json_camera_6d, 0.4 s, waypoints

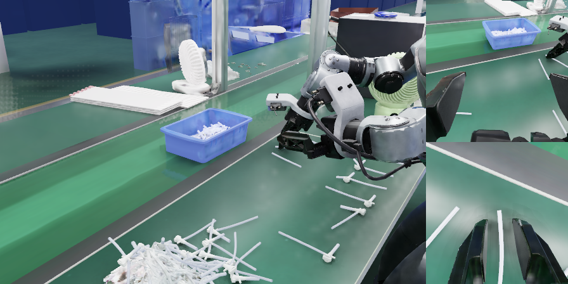R 169 3 1043, -44 77 46, 25 -39 89, 23. L 147 -16 699, -50 -8 86, 85 -24 47, 82. Camera 420, 0 -92 -39
{"right": {"position": [0.169, 0.003, 1.043], "rotation": [-0.865, -0.501, 0.019, 0.245, -0.391, 0.887], "gripper": 0.023}, "left": {"position": [0.147, -0.016, 0.699], "rotation": [-0.173, -0.966, -0.190, 0.848, -0.245, 0.471], "gripper": 0.082}}

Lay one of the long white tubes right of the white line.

{"right": {"position": [0.167, 0.005, 1.041], "rotation": [-0.862, -0.506, 0.017, 0.242, -0.384, 0.891], "gripper": 0.023}, "left": {"position": [0.147, -0.016, 0.699], "rotation": [-0.173, -0.966, -0.190, 0.848, -0.244, 0.471], "gripper": 0.082}}
